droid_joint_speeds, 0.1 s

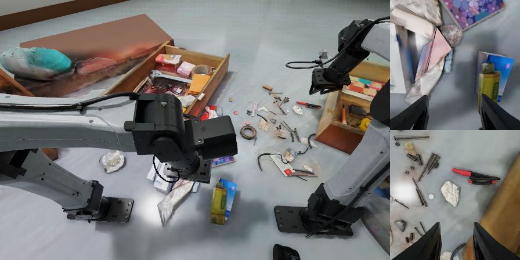R joints -15 113 102 -62 0 -11, 429 -435 135, 27 -7 -96, -7 -100 5, 35. L joints -80 91 79 -70 -8 -71, 78 21 147, 15 -12 -98, -14 -98 10, 56. Camera -86 -7 557, 60 7 -80, 6 -100 -4

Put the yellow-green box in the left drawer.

[0.33, 0.02, -0.08, 0.01, 0.01, 0.36, 0.64, -0.34, 0.43, 0.27, 0.02, -0.08, -0.32, 0.44]
